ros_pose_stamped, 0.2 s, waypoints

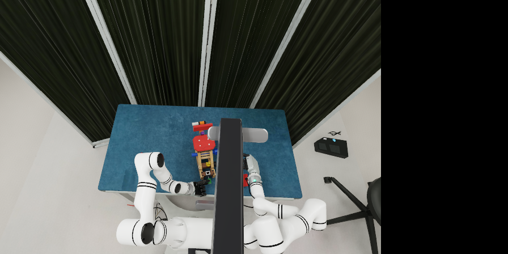R 384 -203 148, 29 77 -56, 93 -37 -3, 15, tips -9 83 130, -8 122 137, -15 90 84, -33 89 79, -52 94 76. L 283 -55 63, 45 -89 -2, -4 0 -100, 19, tips -7 71 134, -5 114 140, 5 84 86, 23 85 82, 42 91 79. Camera -11 51 1268, 48 1 -88, 4 -100 1
right_pose: {position: {x: 0.3842, y: -0.2026, z: 0.1479}, orientation: {x: -0.736, y: -0.488, z: -0.381, w: 0.273}}
right_gripper: {position: 0.0149}
right_thumb: {thumb_x: -0.0094, thumb_y: 0.0825, thumb_z: 0.1303}
right_index: {index_x: -0.0077, index_y: 0.1220, index_z: 0.1366}
right_middle: {middle_x: -0.0147, middle_y: 0.0897, middle_z: 0.0842}
right_ring: {ring_x: -0.0325, ring_y: 0.0892, ring_z: 0.0793}
right_little: {little_x: -0.0517, little_y: 0.0943, little_z: 0.0764}
left_pose: {position: {x: 0.2832, y: -0.0550, z: 0.0635}, orientation: {x: -0.176, y: 0.691, z: -0.685, w: 0.149}}
left_gripper: {position: 0.0187}
left_thumb: {thumb_x: -0.0072, thumb_y: 0.0713, thumb_z: 0.1341}
left_index: {index_x: -0.0049, index_y: 0.1144, index_z: 0.1405}
left_middle: {middle_x: 0.0055, middle_y: 0.0836, middle_z: 0.0864}
left_ring: {ring_x: 0.0233, ring_y: 0.0848, ring_z: 0.0817}
left_little: {little_x: 0.0419, little_y: 0.0913, little_z: 0.0791}

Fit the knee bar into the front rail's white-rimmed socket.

right_pose: {position: {x: 0.3734, y: -0.1715, z: 0.1526}, orientation: {x: -0.693, y: -0.553, z: -0.390, w: 0.249}}
right_gripper: {position: 0.0000}
right_thumb: {thumb_x: -0.0094, thumb_y: 0.0824, thumb_z: 0.1303}
right_ring: {ring_x: -0.0326, ring_y: 0.0891, ring_z: 0.0794}
left_pose: {position: {x: 0.2834, y: -0.0549, z: 0.0635}, orientation: {x: -0.176, y: 0.691, z: -0.685, w: 0.149}}
left_gripper: {position: 0.0000}
left_thumb: {thumb_x: -0.0072, thumb_y: 0.0712, thumb_z: 0.1341}
left_index: {index_x: -0.0049, index_y: 0.1139, index_z: 0.1402}
left_middle: {middle_x: 0.0055, middle_y: 0.0836, middle_z: 0.0866}
left_ring: {ring_x: 0.0234, ring_y: 0.0848, ring_z: 0.0819}
